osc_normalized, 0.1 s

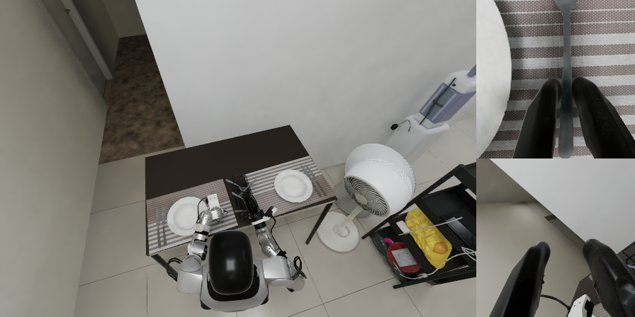R 293 -89 248, 86 28 43, 52 -44 -74, 28. L 349 73 29, 46 7 -88, 19 -98 3, 7. Camera -123 -26 1061, 62 -4 -79, -9 -100 -3

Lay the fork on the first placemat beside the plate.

[0.000, 0.000, 0.000, 0.000, 0.000, 0.000, 0.17, 0.002, 0.004, -0.004, 0.005, 0.001, 0.003, 1.00]
